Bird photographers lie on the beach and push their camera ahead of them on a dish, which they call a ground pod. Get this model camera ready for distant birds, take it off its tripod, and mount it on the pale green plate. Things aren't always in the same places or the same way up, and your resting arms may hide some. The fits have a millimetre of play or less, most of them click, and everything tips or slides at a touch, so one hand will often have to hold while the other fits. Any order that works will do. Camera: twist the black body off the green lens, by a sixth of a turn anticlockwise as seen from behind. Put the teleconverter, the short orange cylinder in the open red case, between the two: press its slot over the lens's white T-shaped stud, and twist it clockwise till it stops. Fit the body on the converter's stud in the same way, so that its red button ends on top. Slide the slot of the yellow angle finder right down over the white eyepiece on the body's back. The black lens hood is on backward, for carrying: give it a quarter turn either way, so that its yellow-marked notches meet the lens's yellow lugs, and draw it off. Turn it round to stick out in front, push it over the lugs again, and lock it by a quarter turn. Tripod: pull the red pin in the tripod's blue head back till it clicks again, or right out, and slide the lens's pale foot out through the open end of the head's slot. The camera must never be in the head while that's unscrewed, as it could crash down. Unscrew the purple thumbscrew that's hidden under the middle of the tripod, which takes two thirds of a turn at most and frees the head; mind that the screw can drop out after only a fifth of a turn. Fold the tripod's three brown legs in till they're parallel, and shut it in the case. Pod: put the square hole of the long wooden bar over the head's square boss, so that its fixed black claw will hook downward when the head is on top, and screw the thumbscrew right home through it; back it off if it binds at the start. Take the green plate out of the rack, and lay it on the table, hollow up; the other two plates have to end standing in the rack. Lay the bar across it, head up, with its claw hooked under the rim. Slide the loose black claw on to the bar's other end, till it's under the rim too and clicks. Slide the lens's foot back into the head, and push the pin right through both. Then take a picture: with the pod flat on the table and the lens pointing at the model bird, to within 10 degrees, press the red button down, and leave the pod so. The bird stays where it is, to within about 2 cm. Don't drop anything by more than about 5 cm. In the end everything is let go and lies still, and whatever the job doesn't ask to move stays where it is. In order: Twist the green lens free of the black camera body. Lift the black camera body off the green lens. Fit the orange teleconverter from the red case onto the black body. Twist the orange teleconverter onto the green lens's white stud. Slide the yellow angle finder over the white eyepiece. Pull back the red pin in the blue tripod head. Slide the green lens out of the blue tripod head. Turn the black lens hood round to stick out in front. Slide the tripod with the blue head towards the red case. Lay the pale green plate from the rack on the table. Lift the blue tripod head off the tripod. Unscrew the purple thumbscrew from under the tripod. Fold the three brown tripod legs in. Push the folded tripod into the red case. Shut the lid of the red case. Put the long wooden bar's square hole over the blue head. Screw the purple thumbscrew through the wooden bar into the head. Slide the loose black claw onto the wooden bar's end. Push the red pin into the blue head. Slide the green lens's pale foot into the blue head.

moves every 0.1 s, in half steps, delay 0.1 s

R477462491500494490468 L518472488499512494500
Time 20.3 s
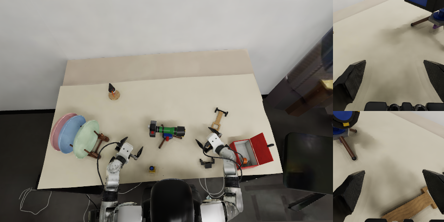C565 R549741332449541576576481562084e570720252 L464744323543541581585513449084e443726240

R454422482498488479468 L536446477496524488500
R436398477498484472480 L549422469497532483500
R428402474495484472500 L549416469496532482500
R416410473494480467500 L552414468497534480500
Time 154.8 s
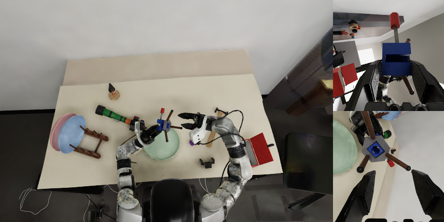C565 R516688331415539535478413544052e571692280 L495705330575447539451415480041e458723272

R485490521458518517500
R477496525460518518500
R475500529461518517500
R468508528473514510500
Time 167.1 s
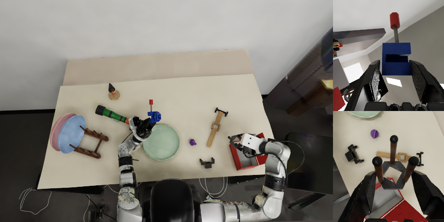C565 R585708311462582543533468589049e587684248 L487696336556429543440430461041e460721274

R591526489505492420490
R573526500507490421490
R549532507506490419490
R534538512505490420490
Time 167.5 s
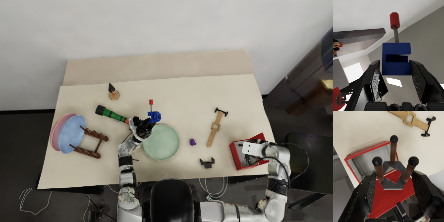C565 R596716308494591541512460591049e587681245 L487696336556429543440430461041e460721274

R523540516507492421490
R521538519508494420490
R518524513505498445490
R515504506504500471490
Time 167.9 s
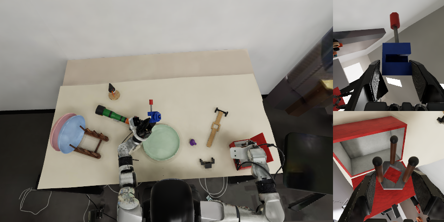C565 R598726310533584543484460590049e587681244 L487696336556429543440430461041e460721274

R518492503504504491490
R515486506505502493490
R517486504503504495490
R515486503503504495490
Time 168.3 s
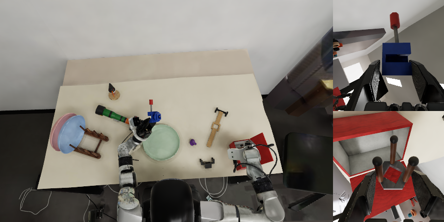C565 R598726310535583543484460590049e587680244 L487696336556429543440430461041e460721274

R512488504
R508492503
R504496501
hold
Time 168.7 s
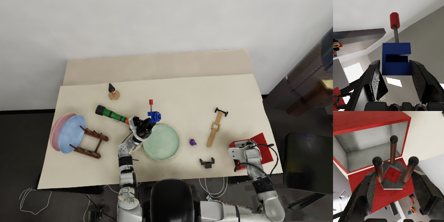C565 R600725310537582544484459590049e587680244 L487696336556429543440430461041e460721274

hold
hold
hold
R503510500499500502490
R506520502498498503490
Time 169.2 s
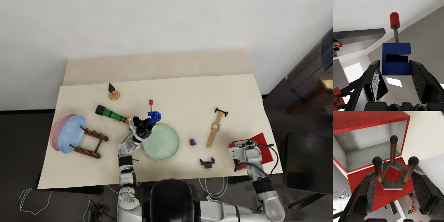C565 R600725310537582544484459590049e586680245 L487696336556429543440430461041e460721274

R503528502
R498530499
R495528497
R497524498
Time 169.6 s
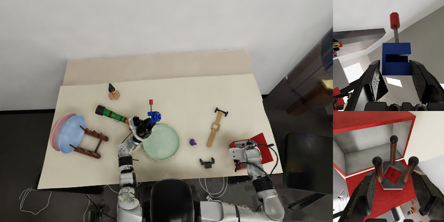C565 R601728311537582544483459590049e586680245 L487696336556429543440430461041e460721274

R497522498
R497522498
R498520499
R498514499
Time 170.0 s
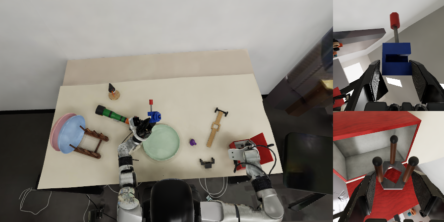C565 R600731311536582544483459590049e586680246 L487696336556429543440430461041e460721274

R500510497
R498506499
R498506499
R498504499
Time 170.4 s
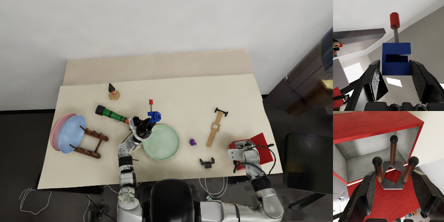C565 R601732310536583543484460590049e587681246 L487696336556429543440430461041e460721274

hold
hold
hold
R497516500503502500490
R497532500504502498490
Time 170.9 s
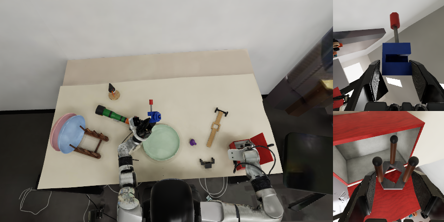C565 R600733311536582544485459590049e587682246 L487696336556429543440430461041e460721274

R500542497503502495490
R503544495503502492490
R502536497500500493490
R501530498
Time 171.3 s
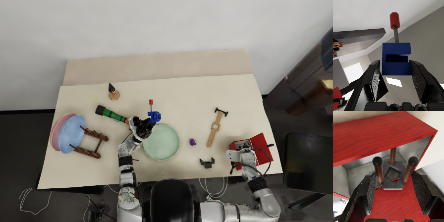C565 R600740311538580546486456589049e587687246 L487696336556429543440430461041e460721274

R503526500
R504524498
R503514500
R501506498
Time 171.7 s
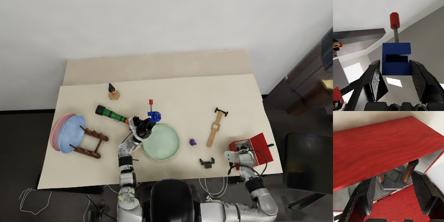C565 R600744310538580545485457589049e587690247 L487696336556429543440430461041e460721274

R500502500501498498514
R499500502501498498514
R500500500501500498512
hold
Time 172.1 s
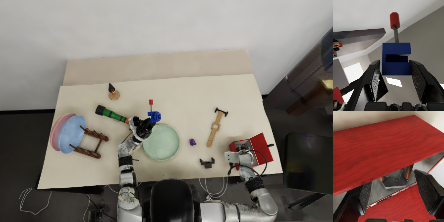C565 R601744311539580546485456589061e587690247 L487696336556429543440430461041e460721274

hold
hold
hold
R500482490
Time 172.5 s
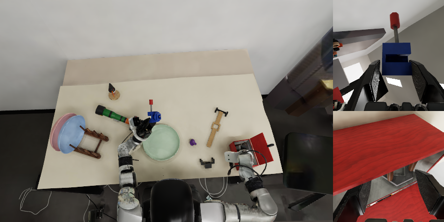C565 R601744311539579546485456589061e587688246 L487696336556429543440430461041e460721274

R501462481
R497432483
R491414496507498505500
R487404511517500507465
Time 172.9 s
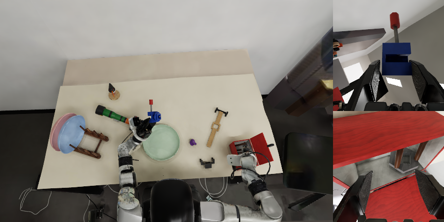C565 R603737304542581542484461591061e587683242 L487696336556429543440430461041e460721274

R487396522529500511465
R493410527552504513478
R503436517566508515495
R505454513573510518500
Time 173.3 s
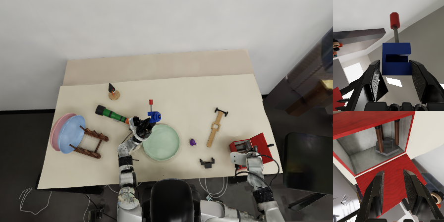C565 R601725306536572559493439579027e585686234 L487696336556429543440430461041e460721274

R506458512574512516500
R507462507572512516500
R504462508573512518500
R503464510572514519500
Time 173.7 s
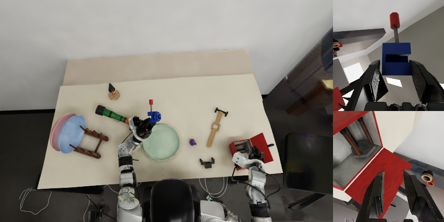C565 R603719308536544582508411544026e581699225 L487696336556429543440430461041e460721274

R501472506569514520500
R500478503568516521500
R500484503565518522500
R503488502566522525500
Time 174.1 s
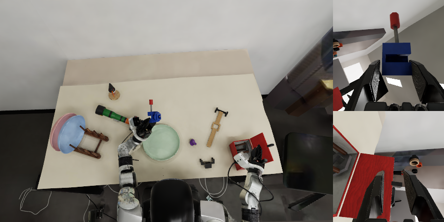C565 R604714309543511590524403501026e573711223 L487696336556429543440430461041e460721274

R500490503563522525500
R502494501562524527500
R500496500561524528500
R500496503558526532500
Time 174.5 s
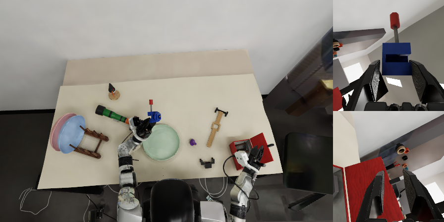C565 R606713309558486580534415460026e563723228 L487696336556429543440430461041e460721274

R500498503556526535500
R502500501555528539500
R503502500553530543500
R504502501548532546500
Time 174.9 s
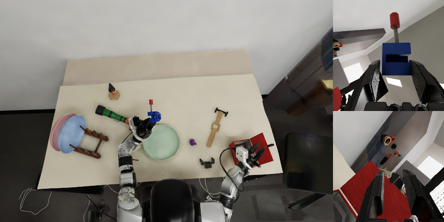C565 R608712309577476560539443427026e554729239 L487696336556429543440430461041e460721274

R504500501545534547500
R503500502540532551500
R502498501537532551500
R502496504533530558500
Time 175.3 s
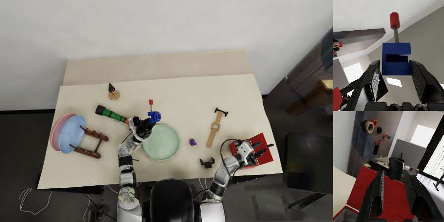C565 R610712308593489534531475408026e546730254 L487696336556429543440430461041e460721274

R502502504526530563500
R500500507521526567500
R499504509517524569500
R495502511509512546500
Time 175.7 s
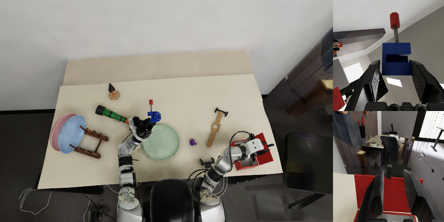C565 R613712307596523514514499401026e543725270 L487696336556429543440430461041e460721274

R492500511503500520500
R488496516499492502500
R487484522503490495500
R485478524505490493500
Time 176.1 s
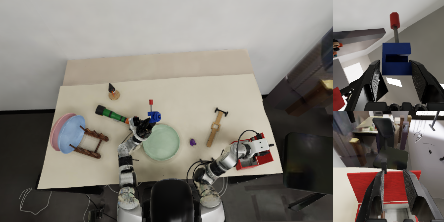C565 R614714305594534509509499400026e543721276 L487696336556429543440430461041e460721274

R487478525506490495500
R488482521505492496500
R492488514504496498500
R494492508
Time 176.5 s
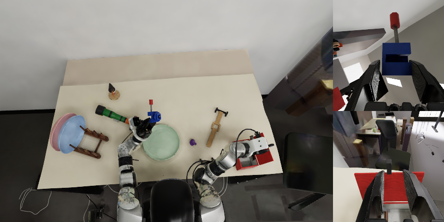C565 R612712308594532513513501401026e543721276 L487696336556429543440430461041e460721274

R497496505
hold
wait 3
R508510503498500503500
R515522506494500508500
